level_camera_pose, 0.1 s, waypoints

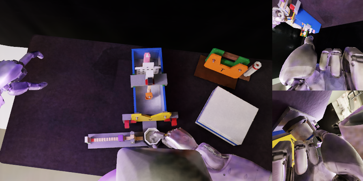R 60 952 71, -81 58 -5, 12 9 -99, 2, tips -50 -90 189, -44 -95 189, -28 -77 100, -9 -79 93, 10 -87 83. L -323 759 294, 53 79 30, -15 -26 95, 79, tips -63 52 199, -61 144 199, -23 75 103, -3 77 97, 16 85 87. Camera 1045, 0 96 29, 100 0 0
R515738268419558495512509401002t500500500i500500500m500500500r500500500l500500500 L419690323553579530485474595079t500500500i500500500m500500500r500500500l500500500

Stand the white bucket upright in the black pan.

R515739267418558496512510401000t500501501 L419690323553579530485474595082t500501500i500499500
